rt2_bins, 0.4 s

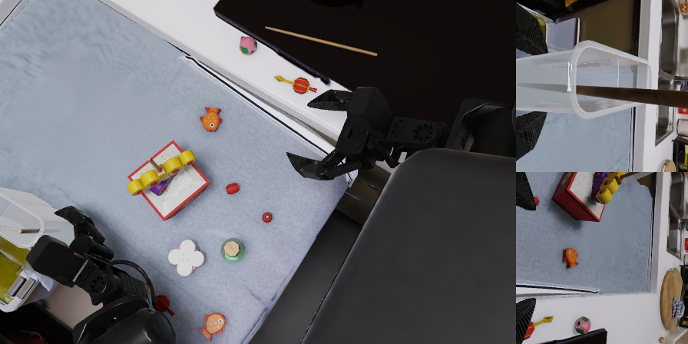R 268 -217 163, 81 15 -57, 17 -98 -2, 95. L 557 173 70, 86 3 -50, 3 -100 0, 63. Camera 176 27 926, 12 -19 -97, -84 -55 0

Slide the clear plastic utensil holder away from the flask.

0 128 128 128 128 128 128 0 128 128 122 128 128 128 197
